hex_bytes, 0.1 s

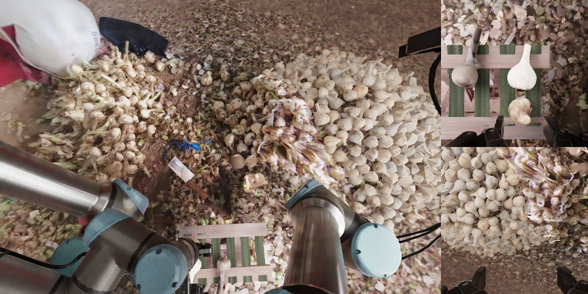R 393 328 312, -2 87 49, -100 0 -5, 88. L -103 680 -79, 0 100 0, -100 0 -4, 53. Camera 893, -2 94 33, 100 2 0

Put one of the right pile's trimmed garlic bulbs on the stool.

80080080080080080000072A8297C5801801735665
